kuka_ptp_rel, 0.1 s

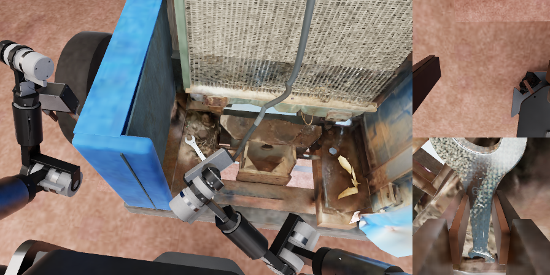R joints -71 117 33 -98 159 -108 8, 419 -5 -46, 50 11 -86, -60 76 -26, 15. L joints -128 -90 102 -110 -13 146 -20, 495 461 18, 2 0 -100, -3 -100 0, 74. Camera 61 -46 772, 48 6 -87, 11 -99 0

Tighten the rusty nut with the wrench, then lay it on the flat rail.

R: PTP_REL {A1 0.01, A2 0.09, A3 0.05, A4 -0.01, A5 -0.05, A6 -0.06, A7 -0.08}
R: GRIP(28.9)
